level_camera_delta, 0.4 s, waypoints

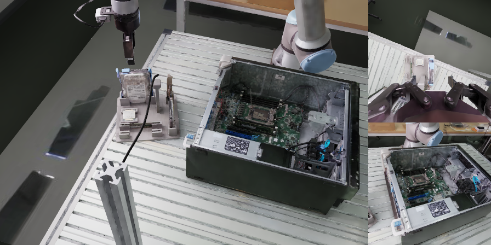R -162 770 940, 0 100 0, -9 0 100, 90. Camera 998, 1 76 65, 100 -1 0

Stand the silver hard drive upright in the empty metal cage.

R500586500500500500500
